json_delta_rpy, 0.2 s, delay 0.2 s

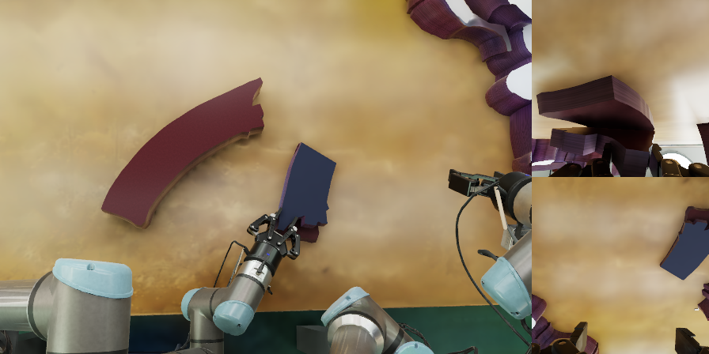R 375 -524 418, 48 1 -88, 0 100 2, 87. L 346 -230 66, 79 -47 -41, 51 86 0, 40. Camera 147 -1 1236, 25 -15 -96, 0 -99 15

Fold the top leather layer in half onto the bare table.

{"right": {"grip": 1.00}, "left": {"position": {"x": 0.3, "y": -0.1, "z": 0.1}, "grip": 0.05}}
